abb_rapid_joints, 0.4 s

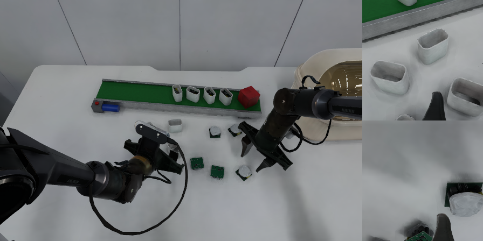R joints 17 109 -62 13 52 61, 281 -175 65, -17 20 -96, -80 -60 1, 51. L joints -46 105 -29 -27 -38 13, 310 76 97, 73 -35 -59, -45 -89 -2, 61. Camera -13 33 677, 58 0 -82, -1 -100 0
T_ROB_R: MoveAbsJ [16.6,109.3,-61.6,13.5,52.5,60.9], vmax, fine, tool0;
T_ROB_R: g_MoveTo 51.2;
T_ROB_L: MoveAbsJ [-46.0,104.8,-29.0,-27.1,-37.9,12.5], vmax, fine, tool0;
T_ROB_L: g_MoveTo 61.1;

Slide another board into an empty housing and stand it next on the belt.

T_ROB_R: MoveAbsJ [16.4,110.7,-61.3,13.9,51.4,60.8], vmax, fine, tool0;
T_ROB_R: g_MoveTo 52.7;
T_ROB_L: MoveAbsJ [-46.6,111.9,-28.0,-22.2,-47.4,6.4], vmax, fine, tool0;
T_ROB_L: g_MoveTo 61.9;
